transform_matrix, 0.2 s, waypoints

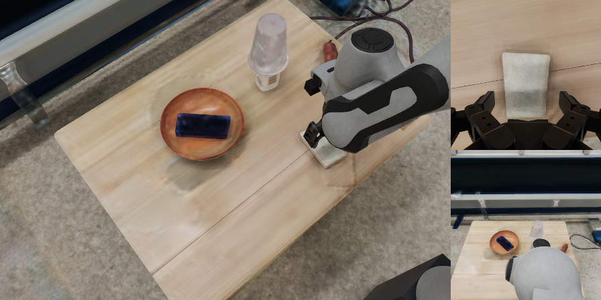R 427 -64 54, 1 1 -100, -18 -98 -1, 85. Camera 213 420 890, 37 -29 -89, -64 -77 -2
matrix: 0.983 -0.183 0.006 0.427 -0.183 -0.983 0.010 -0.064 0.004 -0.011 -1.000 0.054; gripper: 0.085

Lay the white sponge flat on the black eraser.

matrix: 0.983 -0.185 0.006 0.428 -0.185 -0.983 0.009 -0.063 0.004 -0.010 -1.000 0.047
